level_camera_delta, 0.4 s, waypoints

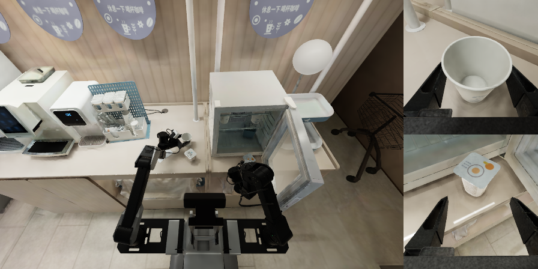R 256 888 471, 41 40 82, 90 0 -44, 79. L -125 894 702, 78 25 57, 59 0 -81, 69. Camera 965, -1 77 64, 100 2 0

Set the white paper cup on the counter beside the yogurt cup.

R509515519497500502501 L498502499499499500522
